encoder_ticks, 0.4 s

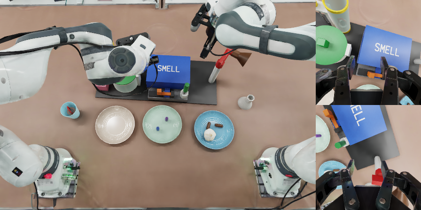R joints 30 -2 6 -118 6 121 -28, 438 -173 288, 0 10 -99, 89 -45 -5, 56. L joints -39 -5 -15 -134 38 149 -93, 392 87 267, 50 -11 -86, 13 -97 20, 47. Camera -81 26 1034, 34 1 -94, 0 -100 -1
2387,2024,2121,701,2113,3425,1734,56,1609,1987,1874,524,2476,3740,990,47

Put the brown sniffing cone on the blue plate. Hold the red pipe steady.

2351,1936,2092,637,2071,3370,1758,56,1591,2072,1856,602,2621,3800,1079,47
